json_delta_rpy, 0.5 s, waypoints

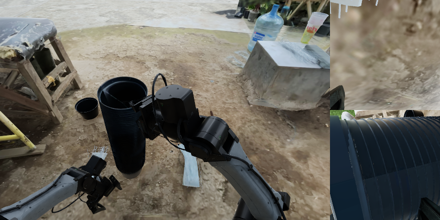R 270 38 506, 64 69 -34, -26 -23 -94, 59. L 168 180 57, -2 -40 -92, 74 -62 26, 97. Camera -73 -35 861, 70 -2 -71, -1 -100 3

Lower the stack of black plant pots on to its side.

{"right": {"position": {"x": -5.3, "y": -9.0, "z": -7.0}, "rotation": {"roll": -0.7, "pitch": 0.4, "yaw": 0.2}, "grip": 0.59}, "left": {"position": {"x": -0.2, "y": 0.2, "z": -0.1}, "grip": 1.00}}
